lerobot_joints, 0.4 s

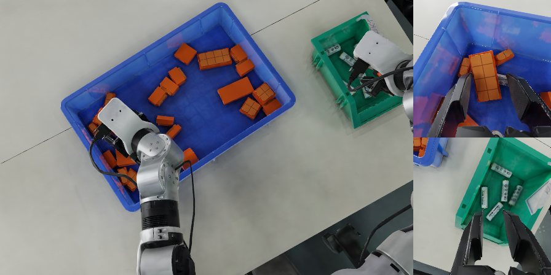R joints -60 -85 52 38 35 35 62, 308 -388 109, 42 10 -90, 47 -88 12, 23. L joints -70 -14 18 63 -12 23 48, 451 55 37, 70 31 -64, 40 -92 -1, 44. Camera 150 7 1017, 19 -9 -98, -43 -90 0
{"right_j1.pos": -60.5, "right_j2.pos": -84.9, "right_j3.pos": 52.0, "right_j4.pos": 37.7, "right_j5.pos": 34.9, "right_j6.pos": 34.8, "right_j7.pos": 62.2, "right_grip.pos": 28, "left_j1.pos": -70.3, "left_j2.pos": -13.7, "left_j3.pos": 18.3, "left_j4.pos": 63.1, "left_j5.pos": -12.5, "left_j6.pos": 22.5, "left_j7.pos": 48.3, "left_grip.pos": 54}

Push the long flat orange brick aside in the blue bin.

{"right_j1.pos": -62.8, "right_j2.pos": -85.7, "right_j3.pos": 52.2, "right_j4.pos": 37.2, "right_j5.pos": 33.6, "right_j6.pos": 36.2, "right_j7.pos": 64.3, "right_grip.pos": 26, "left_j1.pos": -70.6, "left_j2.pos": -13.4, "left_j3.pos": 18.9, "left_j4.pos": 64.3, "left_j5.pos": -12.6, "left_j6.pos": 22.3, "left_j7.pos": 48.2, "left_grip.pos": 54}
